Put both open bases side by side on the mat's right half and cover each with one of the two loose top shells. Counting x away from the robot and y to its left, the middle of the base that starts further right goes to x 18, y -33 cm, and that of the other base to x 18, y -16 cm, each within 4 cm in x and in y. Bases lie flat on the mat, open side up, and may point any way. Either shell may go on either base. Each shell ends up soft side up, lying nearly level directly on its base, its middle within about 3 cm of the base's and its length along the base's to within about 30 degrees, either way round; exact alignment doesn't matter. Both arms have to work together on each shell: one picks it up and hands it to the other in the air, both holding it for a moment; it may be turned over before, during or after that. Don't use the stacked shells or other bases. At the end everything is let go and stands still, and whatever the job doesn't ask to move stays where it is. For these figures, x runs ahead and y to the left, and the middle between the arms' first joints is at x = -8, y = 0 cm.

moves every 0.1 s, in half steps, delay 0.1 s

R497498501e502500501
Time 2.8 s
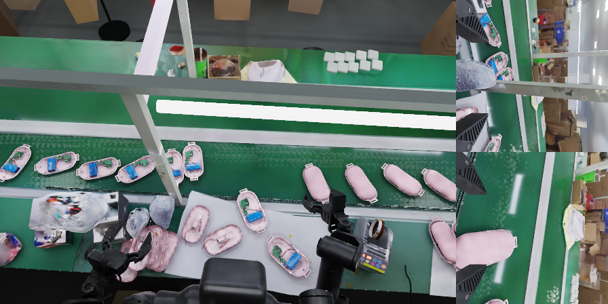C562 R602788352487559580598498517108e587779231 L427757310534528590594499465108e420724170

R493492505501496498500e511498501
R481484510502492496500e521494502
R474478515503490495500e530490503
R462474516504486493500e538486505
R453472515505482491500e546482504
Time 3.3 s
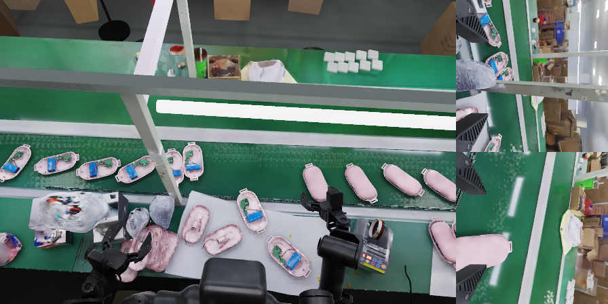C562 R597784354483558580597495524108e593777231 L427757310534528590594499465108e420724170

R445472513503480490500e553476506
R438476505501478489500e559470509
R433482498499476488500e563464509
R429492489495474488500e565458510
R428500477493474487500e566454513
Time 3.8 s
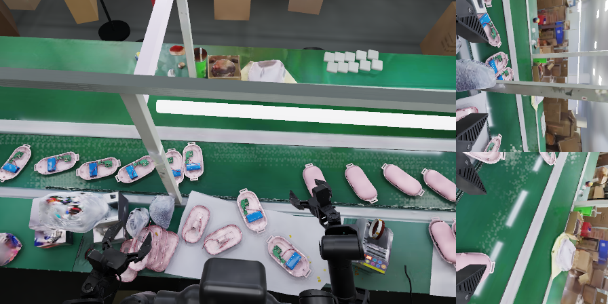C562 R580779355472560575589487543108e607769233 L427757310534528590594499465108e420724170

R430508465492474485500e565448510
R434520450488474484500e565442510
R442530439484474482500e561438513
R454536430483476482500e557434513
R464542419480478482500e553432511
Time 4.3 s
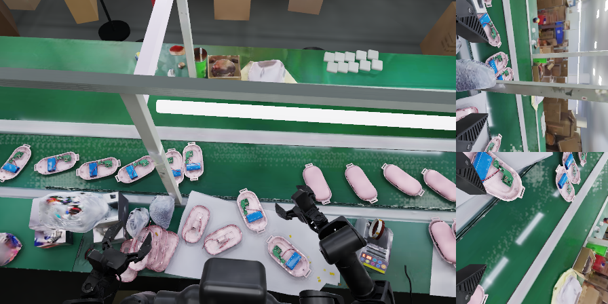C562 R564785342465572561575483564108e623755236 L427757310534528590594499465108e420724170

R477544412478480481500e549430511
R490546408479484480500e543430509
R501544405479486480500e537430507
R509540403476486480500e533432506
R519536406476488480500e526436507
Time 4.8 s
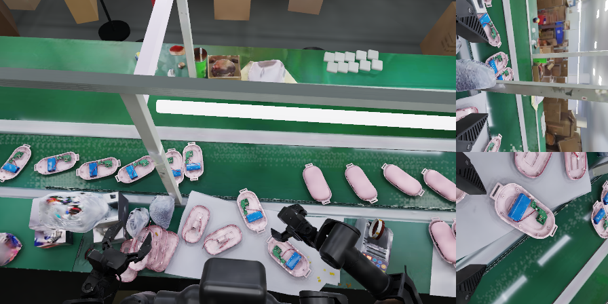C562 R561796317470587540562486577108e633738238 L427757310534528590594499465108e420724170

R523528415480490482500e522440505
R524522422481492485500e517446502
R524518431484496487500e512454502
R522512446488496489500e509464500
R517508457490496493500e506474501
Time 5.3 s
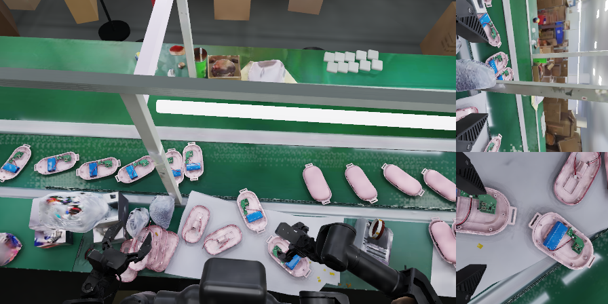C562 R566801299480595524556491582108e638726239 L427757310534528590594499465108e420724170

R512506474494498494500e504484502
R506502489e500494504
hold
hold
hold
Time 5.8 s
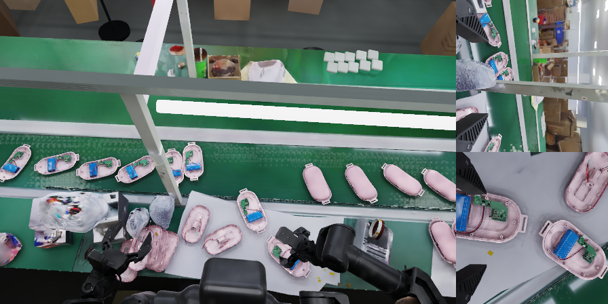C562 R568802296482596521555492583108e638724241 L427757310534528590594499465108e420724170

hold
R503504495496504495500
R504508488492508493500
R495514484484512491500e481534556
R501520473478516486500e480518571
R505530471473518483500
R505536469473518483500
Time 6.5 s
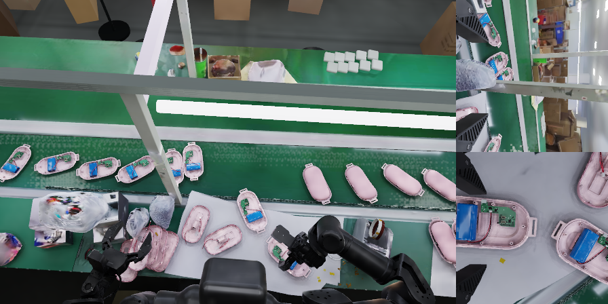C562 R569806289495600508565497576108e634731250 L427757310534528590594499465108e420724170

R502552480483510489500
R498560492493502496500
R497542494e496506503
R498518492497500501473e504492502
R503502499501500498473
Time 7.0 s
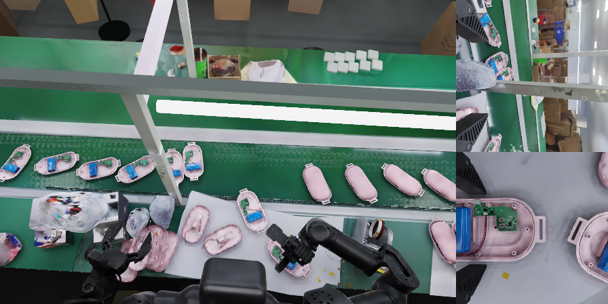C562 R570816287500600500568500573105e631735255 L427757310534528590594499465108e420724170

R500500500500500500477
R500500500500500500485
R500500500500500500484
R500500500500500500484
R500488500
R500474500
R501448503
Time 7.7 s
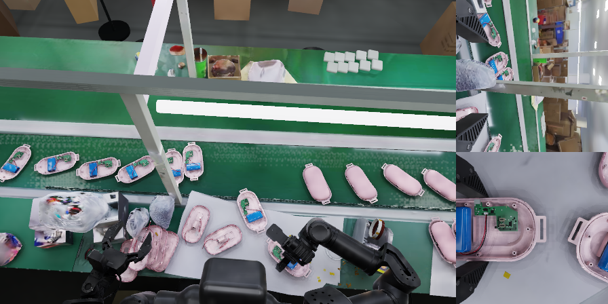C562 R570813286500600499568500573098e632733256 L427757310534528590594499465108e420724170

R499430502
R502454505
R502486505e505482503
hold
hold
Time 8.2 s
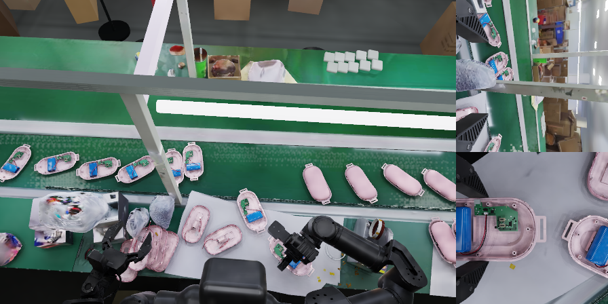C562 R570805287500600500568500573098e633728257 L427757310534528590594499465108e420724170

hold
hold
R508500502500506500490
R515500506500512500490
R534500514500524500490
R547502519500534500490
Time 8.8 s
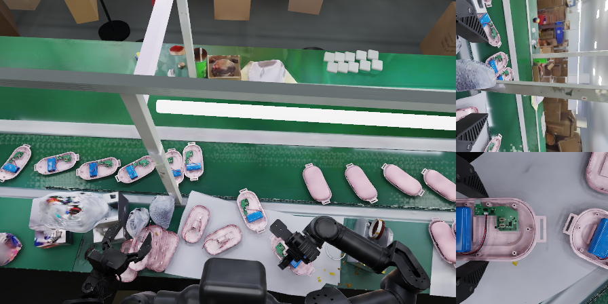C562 R572805288499600499574501567098e634725254 L427757310534528590594499465108e420724170

R556500523501538498490
R553500520501538498490
R555502521501540498490
R555504521500538500490
R546530516500530500490
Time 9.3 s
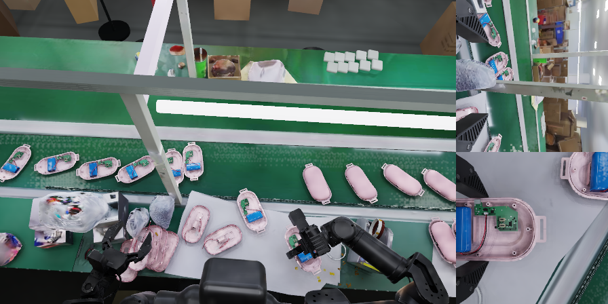C562 R585805293499600500593500538098e638718246 L427757310534528590594499465108e420724170

R536552513499524497490
R517556498496512498490
R503548495
R496526495499500502514
R497510496499500502511
